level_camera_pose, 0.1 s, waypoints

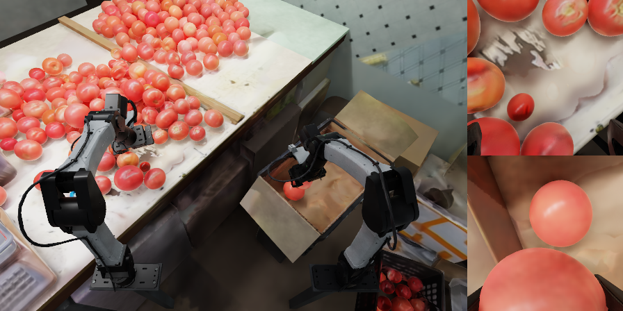R 262 851 475, -9 99 4, 91 7 42, 65. L -316 769 569, 9 92 38, 96 -18 22, 91. Camera 923, 2 82 57, 100 -2 0
R566713369491599504591507542065 L421692392509592538596482522091

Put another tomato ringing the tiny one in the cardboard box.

R574712367495600506591502542062 L412697389496597523590494543092
